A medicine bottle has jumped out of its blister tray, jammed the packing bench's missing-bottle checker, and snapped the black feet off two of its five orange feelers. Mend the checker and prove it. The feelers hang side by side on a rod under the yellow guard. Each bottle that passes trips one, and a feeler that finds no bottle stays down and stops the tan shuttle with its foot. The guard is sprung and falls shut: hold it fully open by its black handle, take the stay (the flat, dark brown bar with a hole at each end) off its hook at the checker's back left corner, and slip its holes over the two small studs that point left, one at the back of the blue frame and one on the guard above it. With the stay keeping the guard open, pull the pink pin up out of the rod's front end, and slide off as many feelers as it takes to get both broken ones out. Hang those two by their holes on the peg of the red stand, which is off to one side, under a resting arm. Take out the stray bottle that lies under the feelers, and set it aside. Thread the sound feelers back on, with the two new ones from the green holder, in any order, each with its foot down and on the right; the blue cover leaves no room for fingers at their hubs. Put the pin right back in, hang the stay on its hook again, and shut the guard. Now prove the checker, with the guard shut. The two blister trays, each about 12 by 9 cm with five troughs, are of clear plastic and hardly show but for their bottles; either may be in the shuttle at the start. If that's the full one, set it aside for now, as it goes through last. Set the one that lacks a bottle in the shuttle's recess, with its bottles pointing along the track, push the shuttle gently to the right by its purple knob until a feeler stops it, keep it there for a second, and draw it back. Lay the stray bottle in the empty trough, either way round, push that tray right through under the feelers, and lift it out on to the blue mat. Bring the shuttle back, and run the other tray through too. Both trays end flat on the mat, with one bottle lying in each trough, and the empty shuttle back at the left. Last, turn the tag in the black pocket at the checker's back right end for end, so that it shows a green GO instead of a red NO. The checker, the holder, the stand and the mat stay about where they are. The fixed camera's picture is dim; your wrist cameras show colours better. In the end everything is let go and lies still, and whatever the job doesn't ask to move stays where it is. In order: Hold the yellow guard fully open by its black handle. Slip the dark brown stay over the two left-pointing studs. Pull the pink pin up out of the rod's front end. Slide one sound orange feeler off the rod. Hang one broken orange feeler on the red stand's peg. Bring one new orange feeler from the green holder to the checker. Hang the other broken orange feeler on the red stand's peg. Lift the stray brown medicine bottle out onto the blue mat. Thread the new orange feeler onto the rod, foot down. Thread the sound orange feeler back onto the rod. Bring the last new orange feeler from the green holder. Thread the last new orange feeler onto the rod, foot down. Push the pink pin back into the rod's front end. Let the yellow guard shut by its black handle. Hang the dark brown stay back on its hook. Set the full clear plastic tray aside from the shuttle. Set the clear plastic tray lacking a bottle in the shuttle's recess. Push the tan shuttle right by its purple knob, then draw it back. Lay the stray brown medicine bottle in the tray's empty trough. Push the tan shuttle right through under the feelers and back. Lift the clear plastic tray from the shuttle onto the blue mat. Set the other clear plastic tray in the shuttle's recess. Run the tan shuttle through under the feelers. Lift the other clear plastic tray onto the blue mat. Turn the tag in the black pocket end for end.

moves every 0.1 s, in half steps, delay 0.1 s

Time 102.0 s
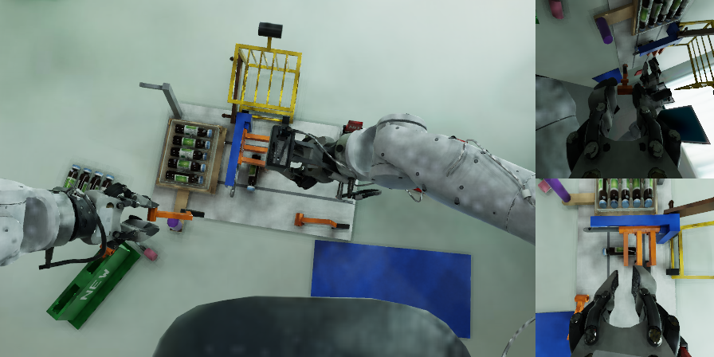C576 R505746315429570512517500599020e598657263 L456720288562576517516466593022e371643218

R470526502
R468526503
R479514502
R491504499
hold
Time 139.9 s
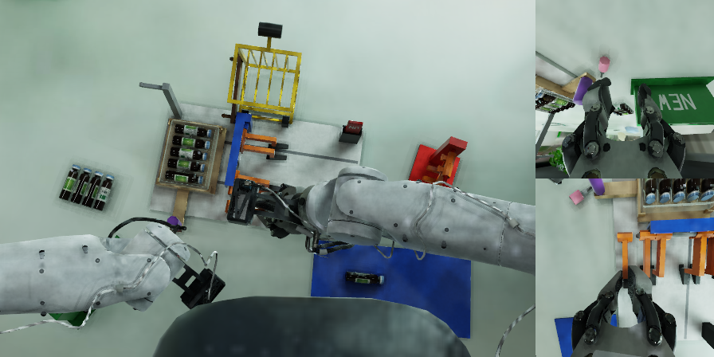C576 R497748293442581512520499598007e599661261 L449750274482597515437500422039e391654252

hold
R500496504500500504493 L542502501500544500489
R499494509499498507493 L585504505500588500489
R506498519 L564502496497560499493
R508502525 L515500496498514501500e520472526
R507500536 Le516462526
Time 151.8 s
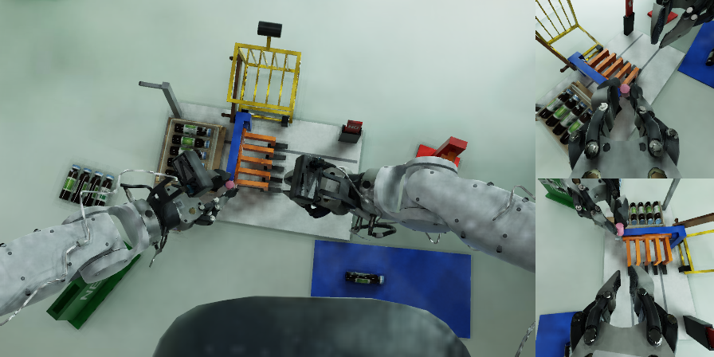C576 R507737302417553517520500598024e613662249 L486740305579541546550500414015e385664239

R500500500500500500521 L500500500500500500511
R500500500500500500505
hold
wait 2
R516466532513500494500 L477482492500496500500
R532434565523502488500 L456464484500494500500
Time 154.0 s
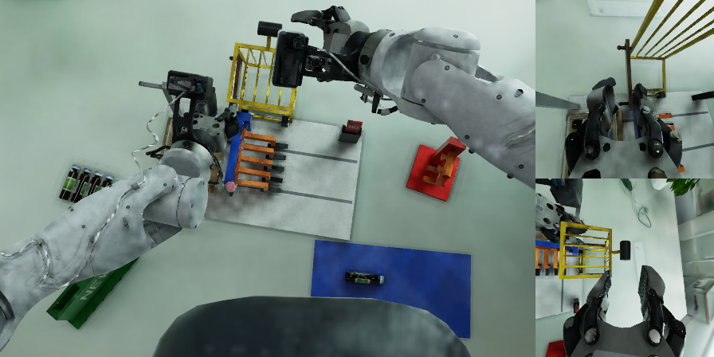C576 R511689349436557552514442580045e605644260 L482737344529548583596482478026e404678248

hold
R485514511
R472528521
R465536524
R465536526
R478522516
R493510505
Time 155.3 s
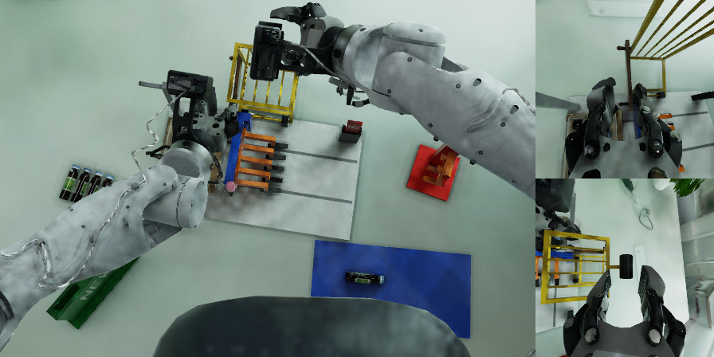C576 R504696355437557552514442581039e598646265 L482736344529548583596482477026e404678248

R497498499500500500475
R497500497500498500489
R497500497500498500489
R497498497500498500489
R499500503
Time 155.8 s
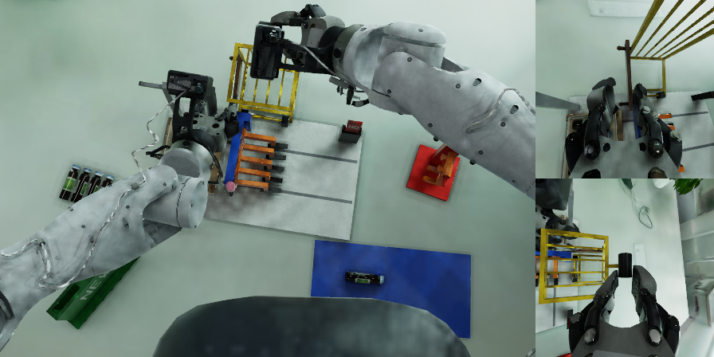C576 R504696355437557553514442580021e597646265 L482736344529548583596482477026e405678248

R499502509
R502504519 L507512512490500498500
R501506523 L514522527481500497500
R501506523 L515518535486500497500
R501506523 L514512533493500499500
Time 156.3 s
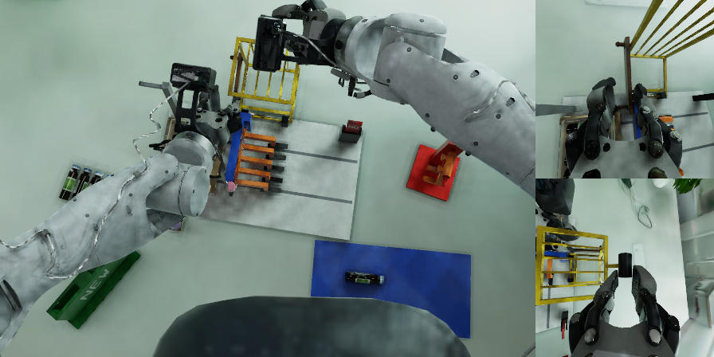C576 R505697359437557552514442580021e595646266 L484740347530554579595479479026e407678250

R499504513 L511516526
L510516524
L506510513
L502502504
hold
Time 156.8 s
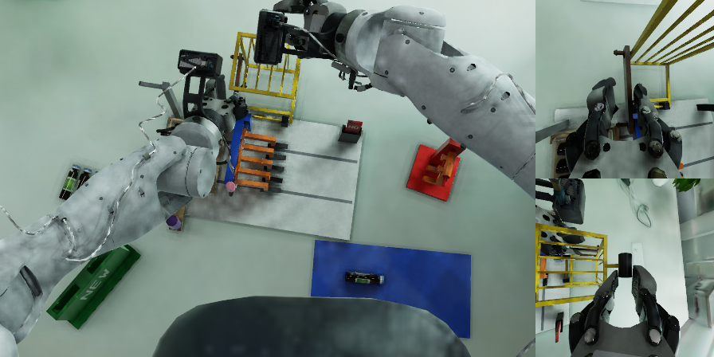C576 R505698362437558552514442580021e593647267 L486743353530556578595478479026e412678253

hold
L503500501499500498473
L503500501499500498473
L500500500500500500485
L502500499500500500494
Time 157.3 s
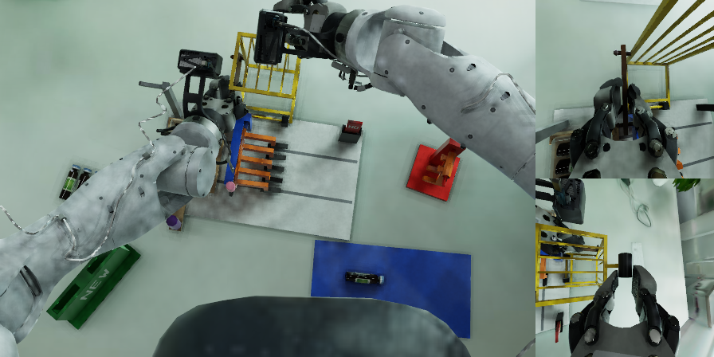C576 R505698362437558552514442580021e593647267 L486743353530556578595478479007e413678254

L502500499500500500494
L502500499500500500494
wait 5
L494498502500498504494
L490496507502496510494
L490496507502498510494
L492498501501500506494
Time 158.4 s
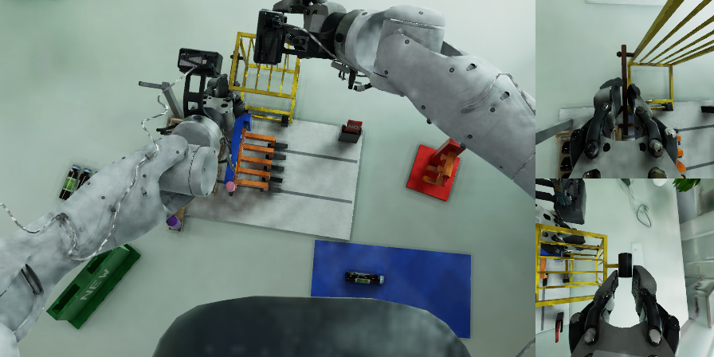C576 R505698362437558552514442580021e593647267 L485743353526556578596482480007e413678254

L488498503501500506494
L486498504501498506494
L486498504
L485498504502498504494
L481498506
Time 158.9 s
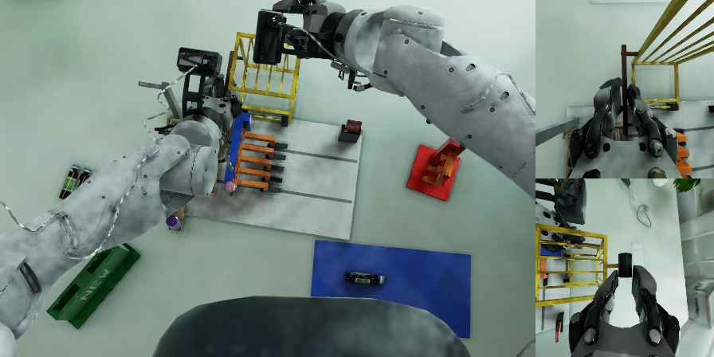C576 R505698361437558552514442580021e593647267 L483743353523557579597487481007e413677255

L476498506
L485496504
L494496502
hold
hold
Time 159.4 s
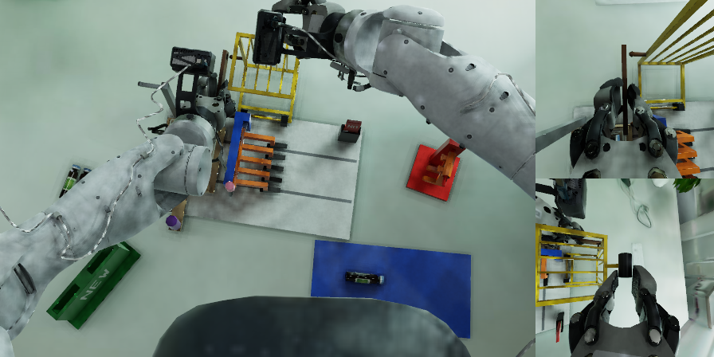C576 R505698361437558552513442580021e593647267 L479742354522557579598488482007e408674253

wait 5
L481482486503508507494
L461464471507514512494
L450438445515526524494
L456422423518536536494
L454436435521546550494
L454456454525552559494
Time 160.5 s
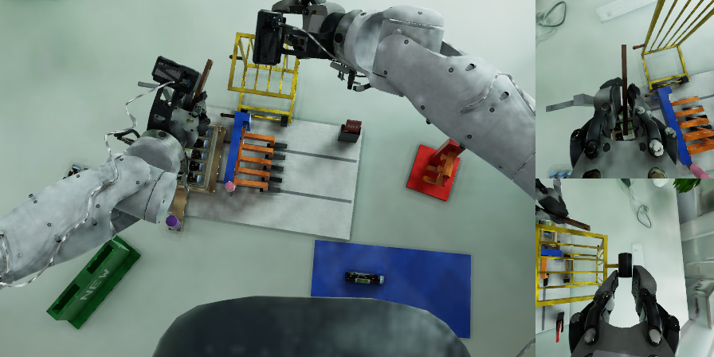C576 R505698361437557552513442580021e593647267 L470729343528553580591513460007e394664249

L447476468525552563494
L448482476525552563494e460448474
L447484479525550563494e465458469
L447484479525550563494
L448486481523550564494
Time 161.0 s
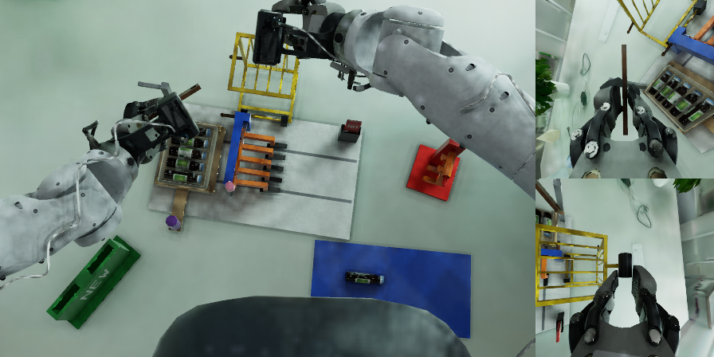C576 R505698361437557552513442580021e593647267 L457722335537553576532570436007e382648242

L449486483525550563494
L454492489523550564494
L456500493522546567494
L463508505521544569494
L467518510519542570494
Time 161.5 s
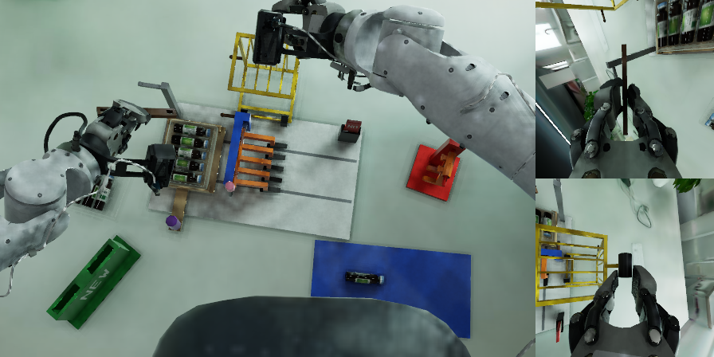C576 R505698361437557552513442580021e593647267 L446721332537559572464580452007e378640238

L473526518519540570494e512500523
L476534521520538572494e519506529
L479538522520538572494
L480540519519538575494
L488542529515536570494
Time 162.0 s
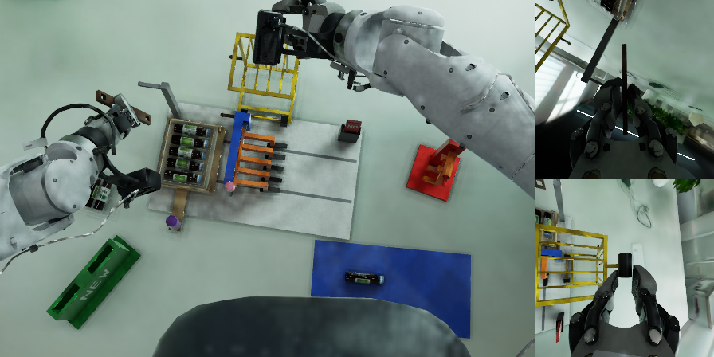C576 R505698361437557552514442580021e593647267 L440728337520565573409540489006e383639245

L501546539512536562494
L517546545506528545494
L528544545499520529494
L520526526497510512494
L504510509
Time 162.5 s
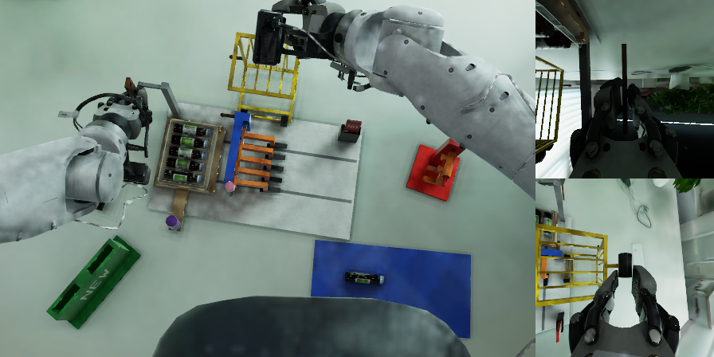C576 R505698361437557552514442580021e593647267 L442738347512566574401500515006e395640259

L497506499
L499506498
L500506496
L501504497
L501504497
L501504497
L501504497
L501504497
L499504498
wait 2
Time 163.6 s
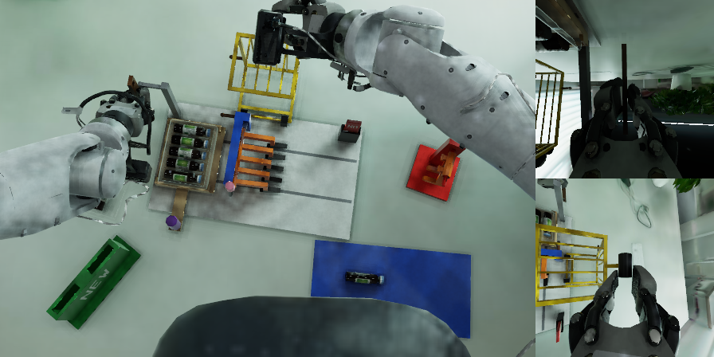C576 R505698361437557552514442580021e593647267 L442739347511567573401500516006e397640260

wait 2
L508500499
L514500498502502499494
L518498497
L518498497
L521498498
L523498499
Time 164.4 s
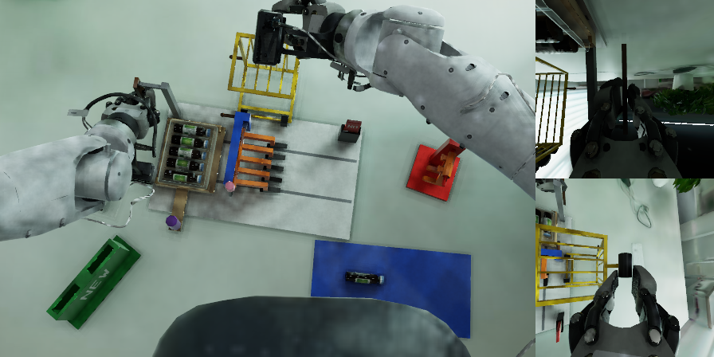C576 R505698361437557552514442580021e593647267 L446739347512567574401500516006e398641261

L521500498
L516502497
L510502498
L504500500
hold
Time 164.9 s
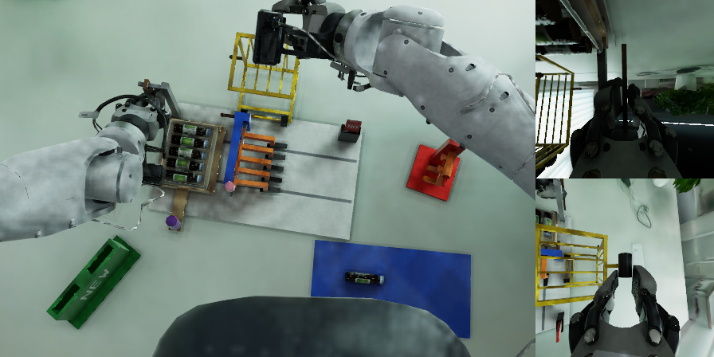C576 R505698361437557552514442580021e593647267 L449740346512567574401500517006e399642262

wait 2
L501498502500500500514
L500498500500500500509
L500498500500500500506
L504498500
L504498500
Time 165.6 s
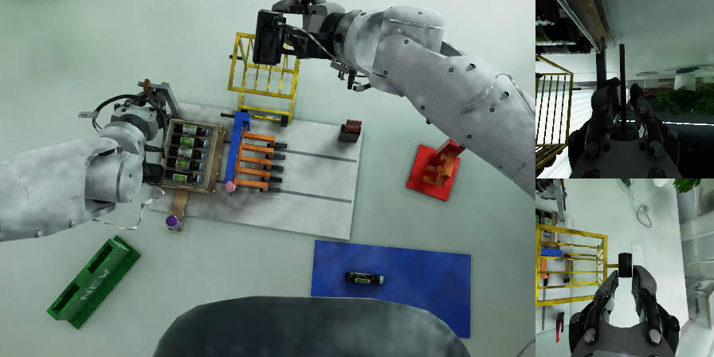C576 R505698361437557552514442580021e593647267 L449740346512567574401500516014e399641261

L504498500
L499476478
L497454458
R496496486 L506464443476500504500
R493492473 L519484437451500508500
R492488460 L537500449435502511500
R490488452 L543518458426500515500
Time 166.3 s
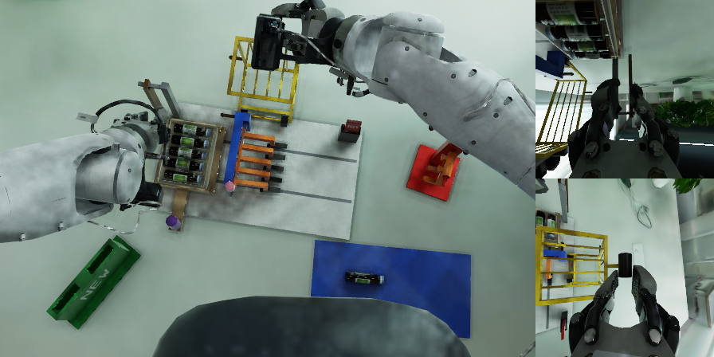C576 R504697358437557552514442580021e596646266 L451736332509584553401501516014e399633261

R487488440 L545522468426500515500
R487490434 L541524469426500515500
R485494426 L520514487456500510500
R485496419 L503506507491500504500
R482504412e531520476 L493502503
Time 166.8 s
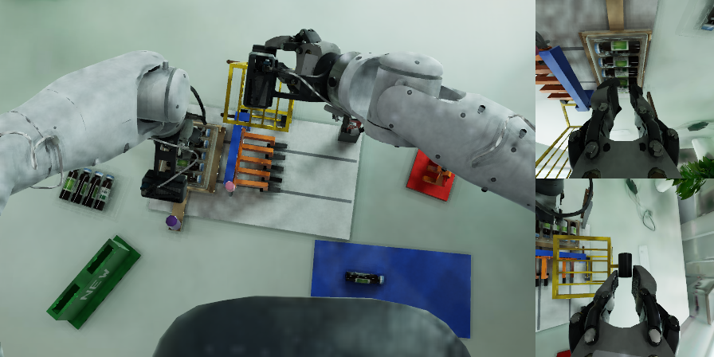C576 R502695343437557553514442580021e603646262 L461741323500600500401500516014e421630273

R483510409e526524476
R481518406
R480524404
R481534406
R481540406
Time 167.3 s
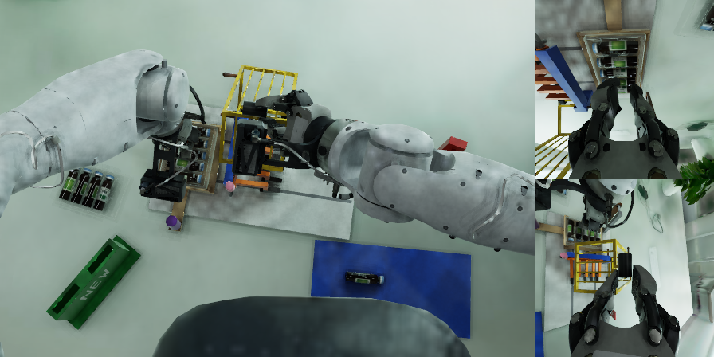C576 R498698321437557553515442580021e609650256 L461741323500600500401500516014e421631273

R481548410
R483552414e503540486
R484556422e499544487
R484560426
R486558438
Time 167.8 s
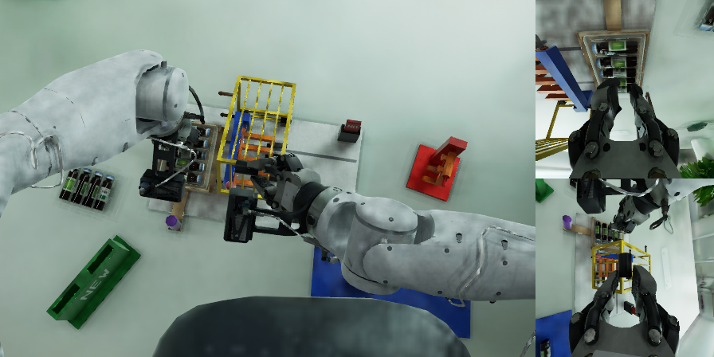C576 R495711300437557553514441580021e610659253 L460741323500600500401500516014e421631273

R487558445
R489552455
R492548462
R494540470
R493534475
